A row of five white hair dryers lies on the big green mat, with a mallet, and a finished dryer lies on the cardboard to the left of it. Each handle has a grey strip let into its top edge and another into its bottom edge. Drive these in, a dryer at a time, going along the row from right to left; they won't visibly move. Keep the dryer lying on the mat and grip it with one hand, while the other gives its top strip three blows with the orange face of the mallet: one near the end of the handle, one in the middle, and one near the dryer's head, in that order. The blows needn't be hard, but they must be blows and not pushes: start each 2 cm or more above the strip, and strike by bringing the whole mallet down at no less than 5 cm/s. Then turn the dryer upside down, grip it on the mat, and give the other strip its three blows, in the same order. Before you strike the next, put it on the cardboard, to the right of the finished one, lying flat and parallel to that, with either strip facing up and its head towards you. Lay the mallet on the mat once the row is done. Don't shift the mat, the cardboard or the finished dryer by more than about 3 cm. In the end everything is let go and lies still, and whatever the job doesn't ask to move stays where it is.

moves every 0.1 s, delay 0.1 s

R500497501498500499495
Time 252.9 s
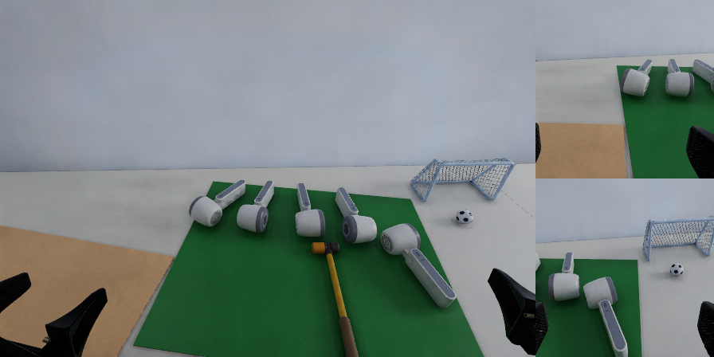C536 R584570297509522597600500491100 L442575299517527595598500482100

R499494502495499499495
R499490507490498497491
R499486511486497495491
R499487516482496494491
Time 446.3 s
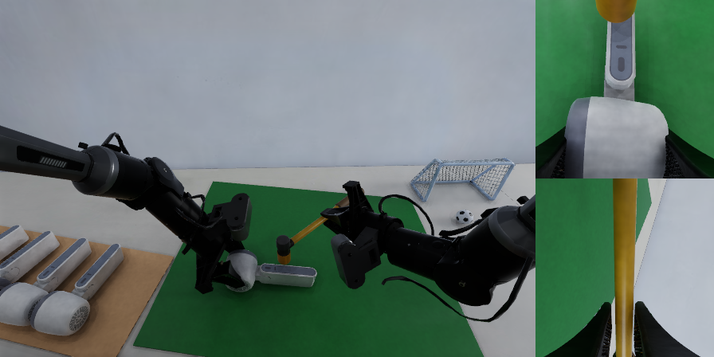C536 R535589349444542571469410529012 L493608328554584499496502400052

R531476511506500502490 L501490500
R536476512507500502490 L502487500
R538479510506500501490 L507479497500501497500
R540482508505500501490 L512474493499502495500
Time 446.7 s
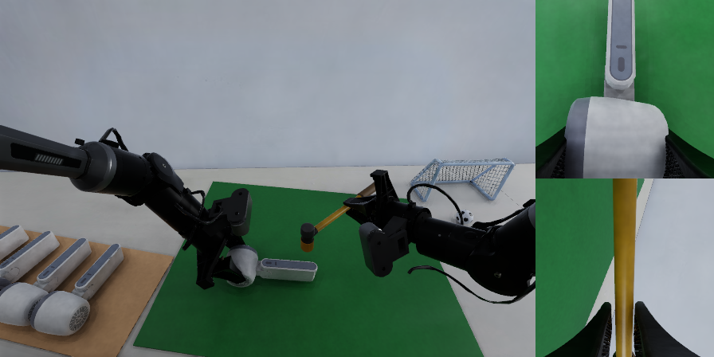C536 R549585352445539574470408527012 L494603329555583501498503400052

R540484506504500501490 L516471491498502494500
R541487502503500501490 L524469489498501490500
R541489499502500500490 L530468488497501487500
R540492497501500500490 L534469488498501485500
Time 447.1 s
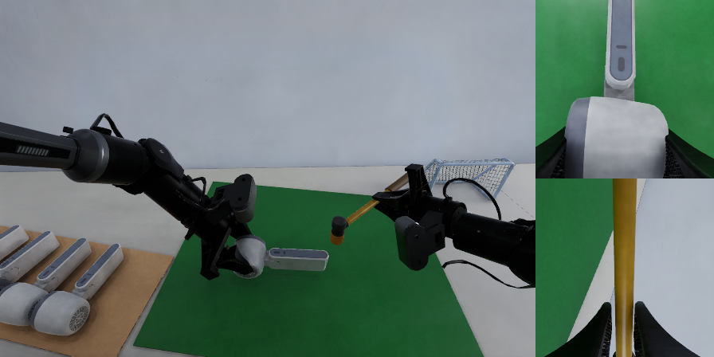C536 R563583352447539575471408527012 L501595327563577501498502400052

R540494493500500500490 L536469488498502485500
R540496491499500500490 L537468488499502484500
R540498489498500500490 L536468488499502484500
R540500486498500500490 L536467488499502484500
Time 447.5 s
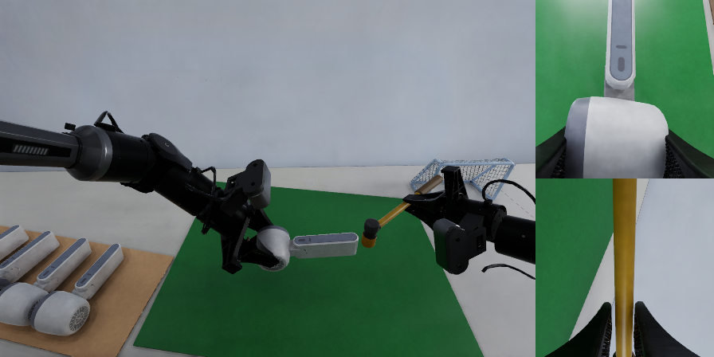C536 R577583349449541576470409530012 L511586325575566500499502400052

R539502483497500501490 L536466488499503484500
R534503484497500501490 L532469488499503485500
R527503485497500501490 L527473489499502487500
R521503487497500501490 L523477490500502489500
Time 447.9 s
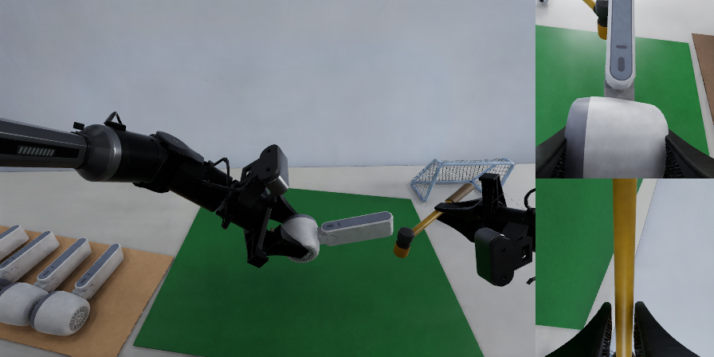C536 R587585345450544575470410533012 L520579324583556500499501400052

R513501492 L515484492481491493500
R507500496 L509489494461480497500
R502498499 L504493495445471499500
R501498500 L503494495440468500500
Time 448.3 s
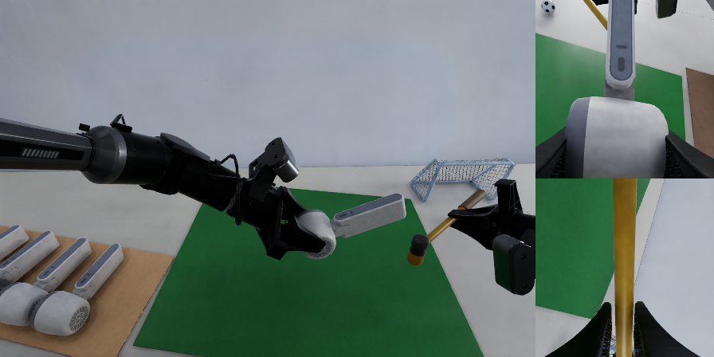C536 R590585342451546574470411535012 L523576324585553500517471406052

R502498500 L503495495438467500500
R502498500 L503496494438467500500
R501498500 L503496494438467500500
L502496494439468501500
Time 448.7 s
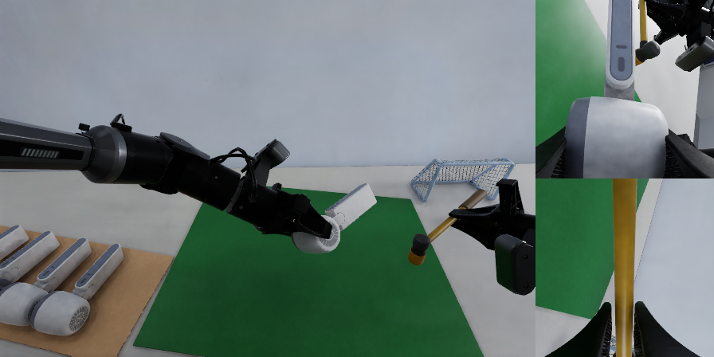C536 R590585342450545574471411534012 L523576325585552498547422458052

L502497494439468501500
L502498495439467501500
L501498495439468501500
L501498495439467501500
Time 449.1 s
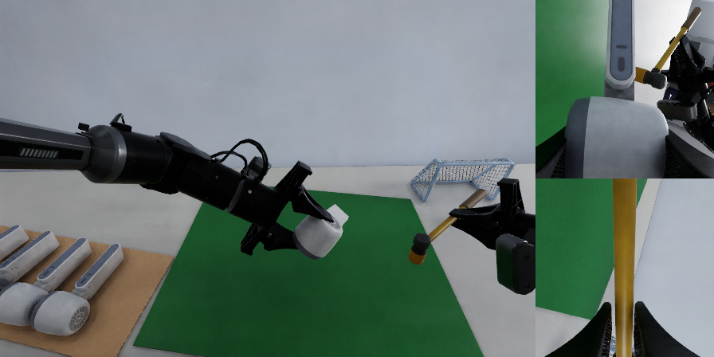C536 R590585342450544574471411534012 L522577325586552496550420534052

L501498495439467502500
L501498496439467502500
L501498496439467502500
L501498496439468502500
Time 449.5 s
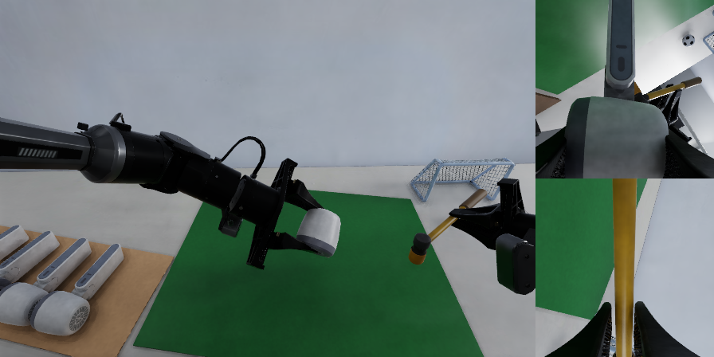C536 R590585342450544574471411534012 L521578324587550495520474595052

L506501499459479499500
L511503502478491495500
L516509507493499490500
L518513511497501486500
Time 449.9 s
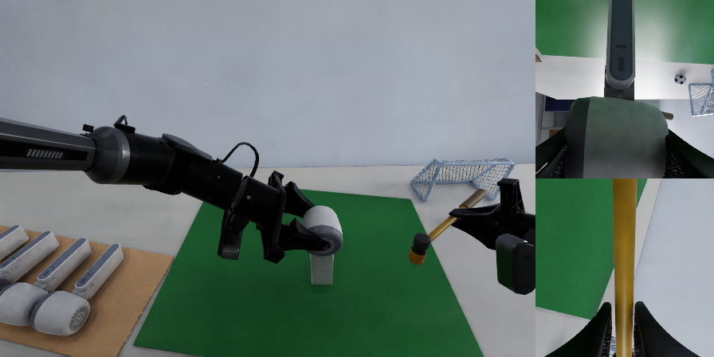C536 R590585342450544574471411534012 L523580325589546496505500600052

L502514510499501488500
L485513508500501492500
R494498504 L469512504500501501500
R488497508501499500490 L461515500500502509500
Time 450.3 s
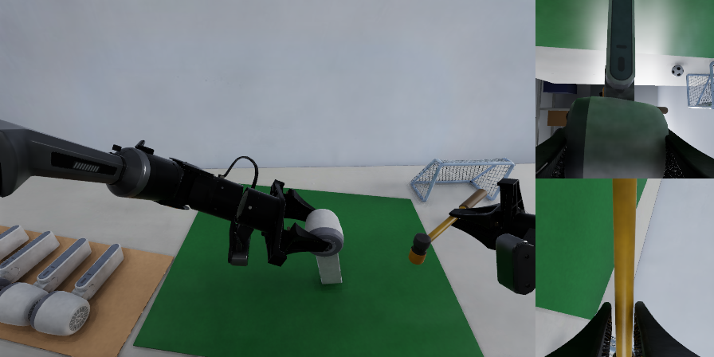C536 R590585342450544574471411534012 L522584329593537496505500600052

R489497507 L470513497500502509500
R480495511502500499490 L470517497500501513500
R471494515503500499490 L469521498500500517500
R469495515503500498490 L469522498499500518500
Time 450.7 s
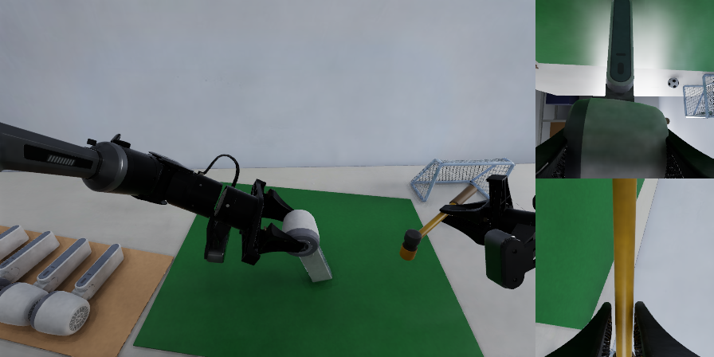C536 R584584346448543574471410532012 L513586329588547495506499600051

R465497513502499499490 L469525497499500519500
R462498511 L470529497499500519500
R461499510501500499490 L471530498499500519500
R459500507501499499490 L471533498499500520500
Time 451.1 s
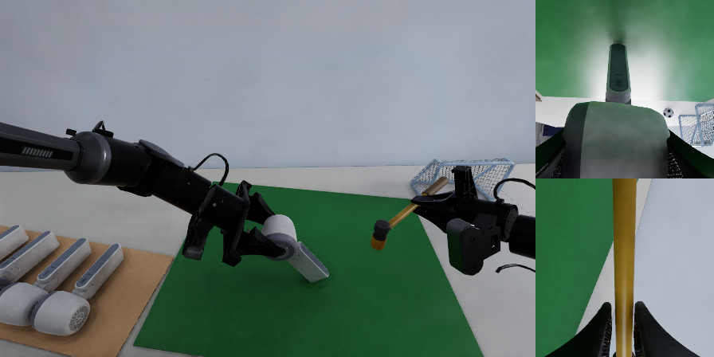C536 R571583350446541573471409530012 L505591330579561496506499600051

R458502504 L472535498499500520500
R460502503500499499490 L474535498499500520500
R464503500499500499490 L477534498499500518500
R469504498498500499490 L481532498499501515500
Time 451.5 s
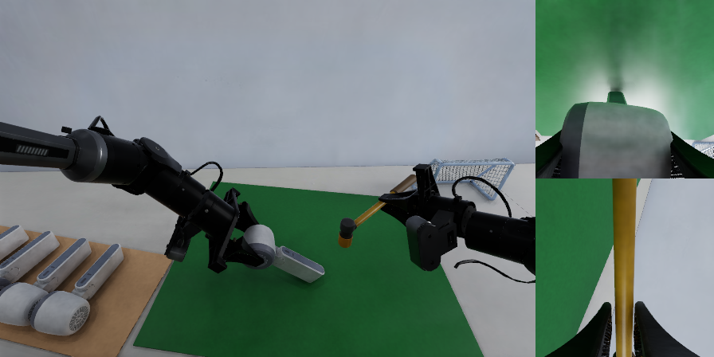C536 R557584352444541572470409529012 L497598330567575497505500600051

R476504497 L485529498500501512500
R481504497499500498490 L488526498499501510500
R485502497 L490523497499501508500
R488501497 L491521496499501507500
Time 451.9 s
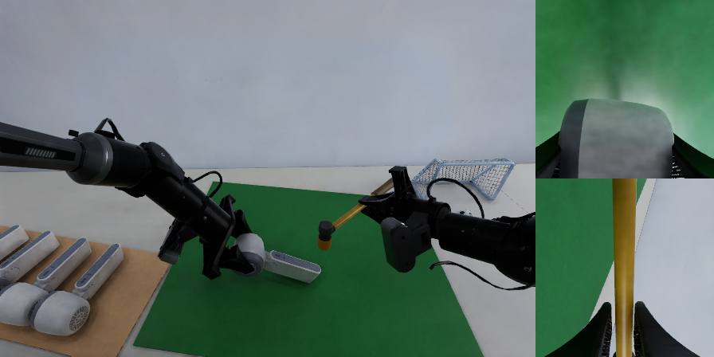C536 R550586351443543571470410530012 L494603331560580497505500600051

R490502496499500498490 L493519495499501506500
R491503496 L493519495499501506500
R492503496499500499490 L492520495498500506500
R492502496499500499490 L493520495498500506500
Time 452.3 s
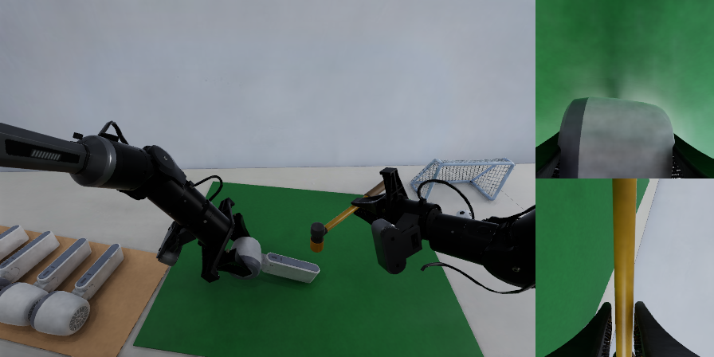C536 R547586351443543570470410531012 L493605331558582497505500600051

R491503496 L493520495498500505500
R494503496 L493517495498501505500
R497503496 L494515494498501504500
R499502496 L495513495498501504500
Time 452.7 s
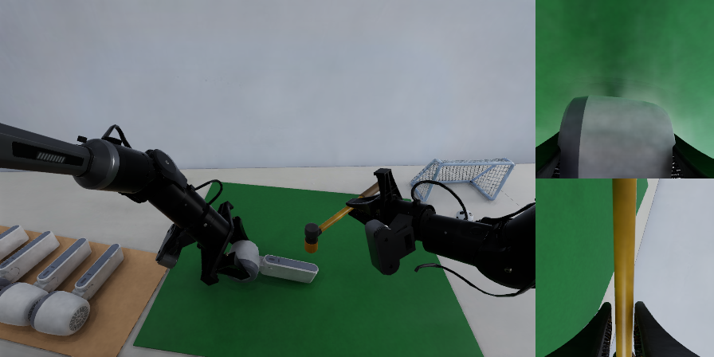C536 R545586350443543570470410531012 L492607331556583497505500600051

R499502497 L496512495499501503500
R499502497 L496511494499501503500
R499502497 L496511494499501503500
R500501498 L496510495499501503500
